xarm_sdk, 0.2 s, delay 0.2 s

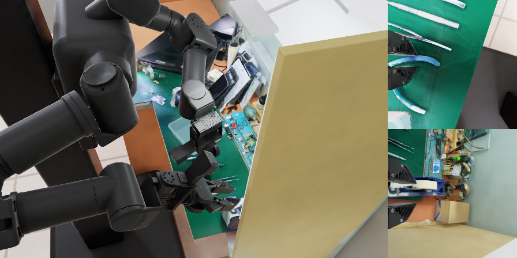R 257 -342 209, 79 10 -60, 12 -99 0, 33. L 245 -123 25, 1 0 -100, -35 94 -1, 19. Camera 52 -737 988, 16 64 -75, 97 -25 -1
right.set_servo_cartesian([256.8, -342.1, 209.1, -179.7, -52.9, 6.8])
right.set_gripper_position(257)
left.set_servo_cartesian([245.4, -122.9, 25.1, -179.5, 0.5, -159.8])
left.set_gripper_position(146)

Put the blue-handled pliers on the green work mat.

right.set_servo_cartesian([256.7, -342.0, 209.0, -179.7, -52.9, 6.9])
right.set_gripper_position(252)
left.set_servo_cartesian([243.9, -121.4, 17.5, -179.6, 0.1, -159.6])
left.set_gripper_position(247)
